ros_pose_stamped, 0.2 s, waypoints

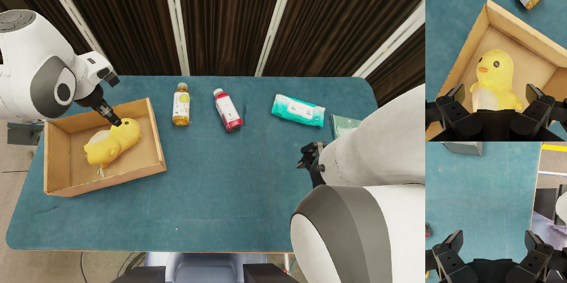R 329 -245 306, -2 -2 -100, -100 -2 2, 85. L 578 275 193, 2 0 -100, -69 -72 -1, 85. Camera 266 -38 757, 36 -1 -93, -2 -100 0
right_pose: {position: {x: 0.3289, y: -0.2445, z: 0.3064}, orientation: {x: 0.714, y: -0.700, z: 0.001, w: 0.015}}
right_gripper: {position: 0.0850}
left_pose: {position: {x: 0.5782, y: 0.2753, z: 0.1926}, orientation: {x: -0.928, y: 0.373, z: -0.009, w: 0.003}}
left_gripper: {position: 0.0847}

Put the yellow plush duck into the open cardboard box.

left_pose: {position: {x: 0.5767, y: 0.2753, z: 0.1969}, orientation: {x: -0.927, y: 0.374, z: 0.001, w: -0.003}}
left_gripper: {position: 0.0850}
